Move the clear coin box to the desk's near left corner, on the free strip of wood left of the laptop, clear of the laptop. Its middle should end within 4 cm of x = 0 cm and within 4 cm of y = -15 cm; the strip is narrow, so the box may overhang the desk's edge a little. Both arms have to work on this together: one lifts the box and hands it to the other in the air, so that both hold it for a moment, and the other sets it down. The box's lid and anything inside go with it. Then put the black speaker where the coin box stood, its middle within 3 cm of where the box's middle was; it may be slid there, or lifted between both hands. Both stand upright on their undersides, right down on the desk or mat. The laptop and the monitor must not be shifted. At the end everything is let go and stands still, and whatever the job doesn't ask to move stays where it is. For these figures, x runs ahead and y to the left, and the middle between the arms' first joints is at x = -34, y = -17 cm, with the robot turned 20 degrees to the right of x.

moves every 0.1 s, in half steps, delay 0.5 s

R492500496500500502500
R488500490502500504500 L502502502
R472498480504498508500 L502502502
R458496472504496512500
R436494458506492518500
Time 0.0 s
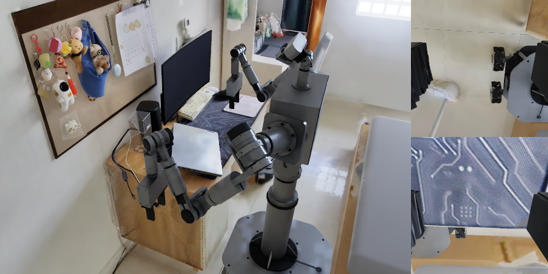C535 R542743684503600498540501592072e581724675 L455741478501600499537500593072e488724460

R422494449508492524500e482504470
R410492439508490528493e484506464
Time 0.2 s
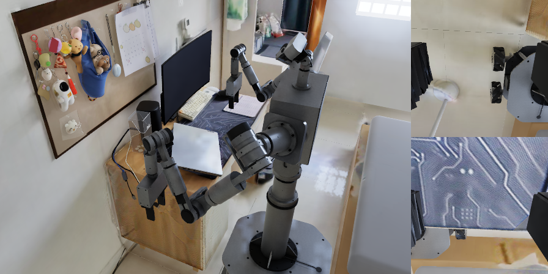C535 R541743683501600498540501592072e580724675 L455741478501600499537500593072e488724460

R402490437508488530493
R398490433510490530494
